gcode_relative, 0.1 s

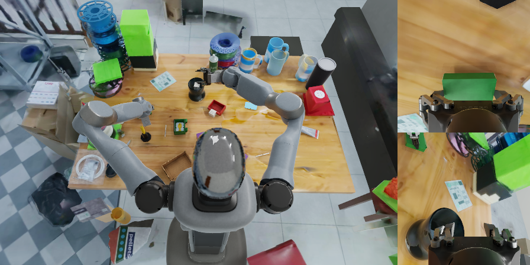R 759 76 190, 54 62 -58, 70 6 71, 58. L 623 415 27, 53 23 -82, -39 92 1, 94. Camera -190 39 1229, 48 2 -88, 2 -100 -1

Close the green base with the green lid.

T2 G91 G1 X-3.0 Y-15.4 Z8.4 A0.1 B0.0 C-6.8 S53.1
